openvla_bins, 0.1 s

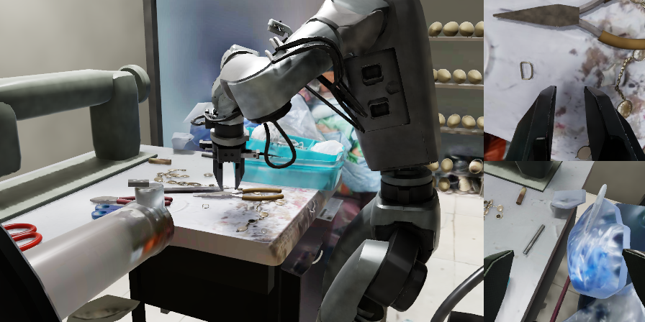R 58 -235 1145, -81 57 17, 2 -26 96, 82. L -22 41 802, -1 85 53, 100 0 2, 20. Camera 311, 0 -96 -28

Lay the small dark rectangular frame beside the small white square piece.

128 128 128 128 128 128 255 118 128 129 126 125 127 72
